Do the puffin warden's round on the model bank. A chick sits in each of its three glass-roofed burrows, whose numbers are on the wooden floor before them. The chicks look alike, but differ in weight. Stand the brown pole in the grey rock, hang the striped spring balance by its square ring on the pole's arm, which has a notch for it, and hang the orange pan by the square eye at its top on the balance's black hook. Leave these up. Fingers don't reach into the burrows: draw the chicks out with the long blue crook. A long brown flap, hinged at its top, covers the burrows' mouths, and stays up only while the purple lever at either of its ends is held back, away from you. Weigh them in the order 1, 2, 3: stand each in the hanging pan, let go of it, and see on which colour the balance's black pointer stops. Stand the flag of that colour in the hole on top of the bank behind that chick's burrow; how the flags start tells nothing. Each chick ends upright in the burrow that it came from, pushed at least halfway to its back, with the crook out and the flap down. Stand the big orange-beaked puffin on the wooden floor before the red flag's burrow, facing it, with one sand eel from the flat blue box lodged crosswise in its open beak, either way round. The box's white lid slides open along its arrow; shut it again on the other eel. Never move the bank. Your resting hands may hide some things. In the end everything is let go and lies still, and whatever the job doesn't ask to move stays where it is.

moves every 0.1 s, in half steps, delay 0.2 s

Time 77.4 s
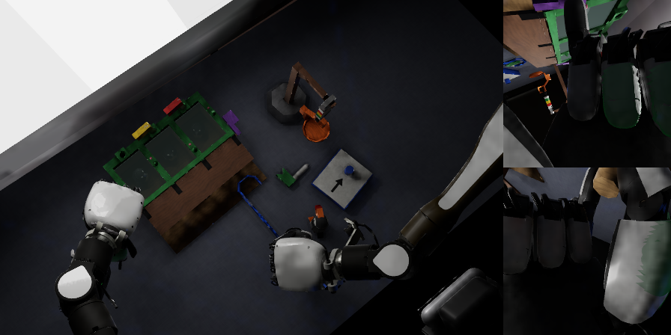C577 R527790269498598483600501494020 L442783285534594498507500600064

L497516503
L500500500500500500500
L500500500
hold
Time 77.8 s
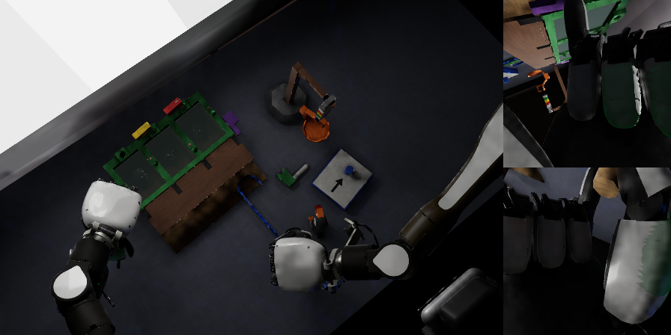C577 R527790269498598483600501494020 L441783285536593499508498600065

hold
hold
R488500516
R474500531500500502490
R463498545499502504490
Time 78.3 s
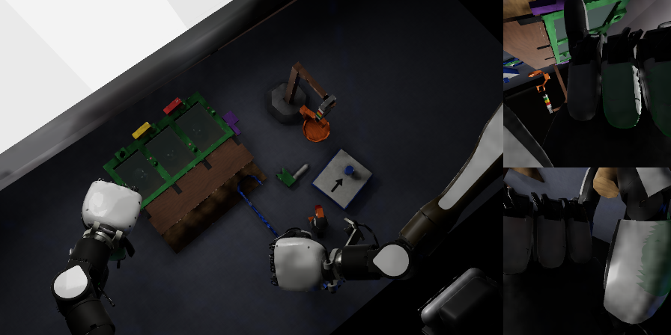C577 R526791269499598482600501495020 L441783285536593498508499600065

R461498553
R461498555501500504490
R459496552
R460492548501500504490
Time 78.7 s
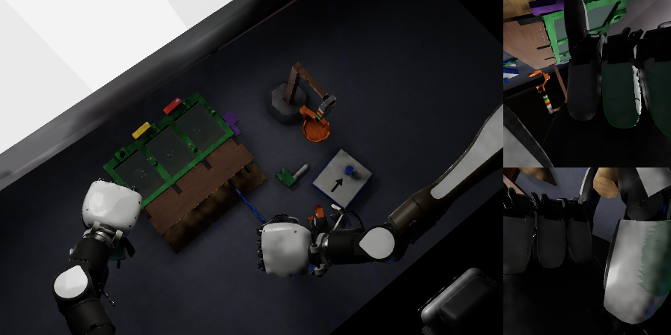C577 R519790278496598482600503495020 L441783285536593498508499600065

R459484546503500505490
R461484544
R459486544502502502490
R459492546
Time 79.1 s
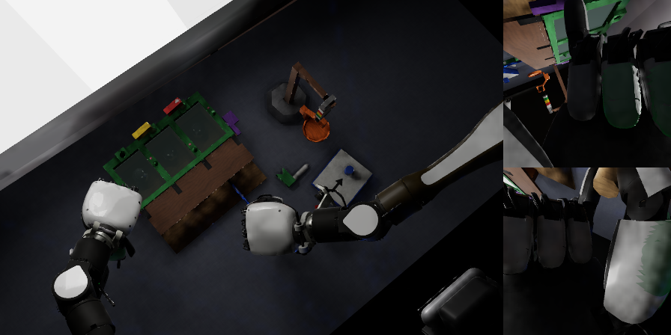C577 R512788287494598484600505496020 L441783285536593498508499600065

R459498544
R460500540
R462500539
R471500526
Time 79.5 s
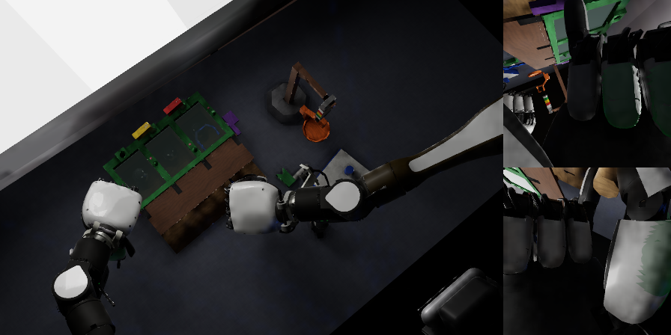C577 R504787296493599485600506495020 L441783285536593498508499600065

R480500518
R488500506
R494500499
R497504497496498499490
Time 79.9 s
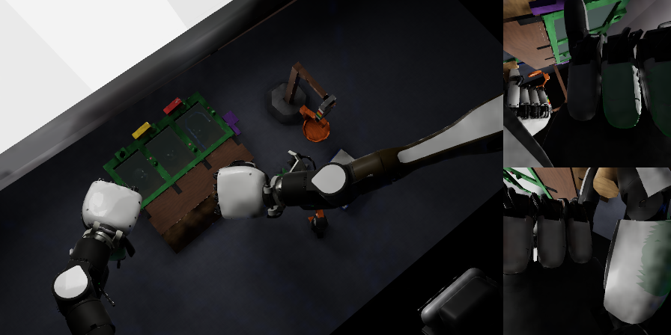C577 R500787301493599484600506494020 L441783285536593498508499600065

R498508498495498497490
R498512500493500494490
R498514500489500493490
R497514497489500493490
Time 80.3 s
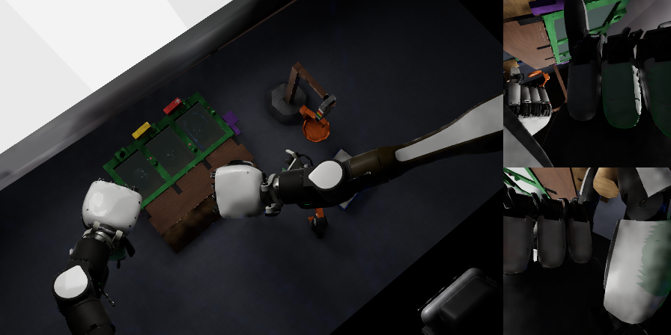C577 R500789301496598482600504495020 L441783285536593498508499600065

R494512499489502493490
R495508497493502496490
R495506495492502498490
R497504495
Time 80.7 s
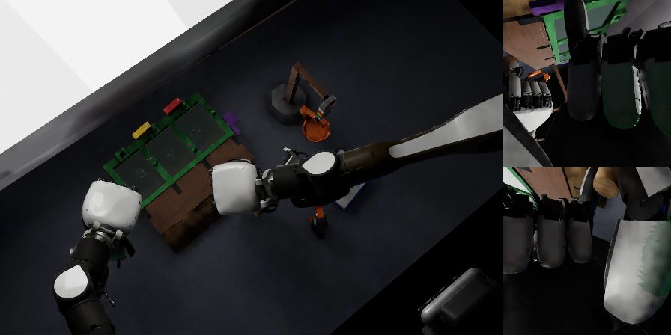C577 R500791301500597478600499495020 L441783285536593498508499600065

R498504498496500499490
hold
hold
R510502490
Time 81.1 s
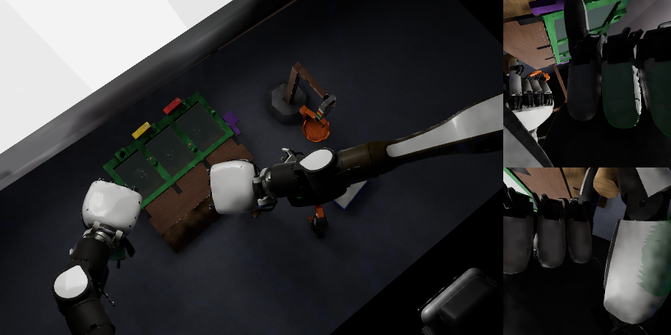C577 R499791301500597475600498495020 L441783285536593498508499600065

R519504482500500498490
R529504472
R535504465
R537502463
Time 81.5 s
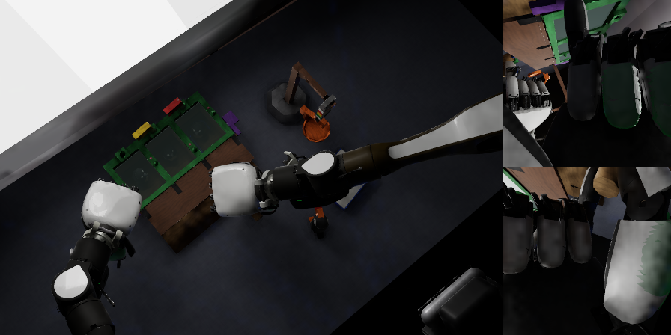C577 R501791298500597474600498494020 L441783285536593498508499600065

R535502463
R535502463
R538502461
R538502461
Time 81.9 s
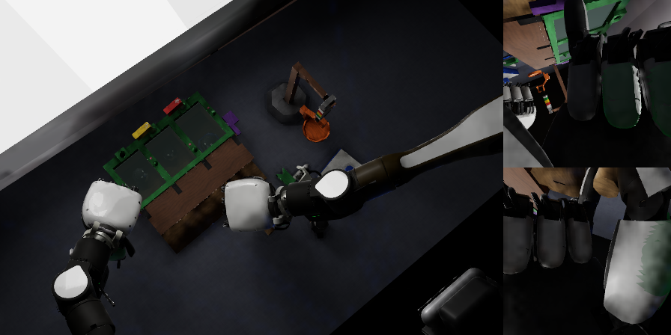C577 R507792291500597475600498494020 L441783285536593498508499600065

R538502461
R538502461
R538500461
R538500459
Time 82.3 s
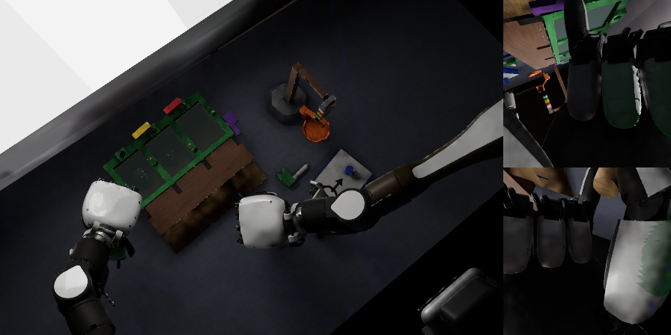C577 R514792284500597475600498494020 L441783285536593498508499600065

R538500459
R536502461
R535502463
R529502470
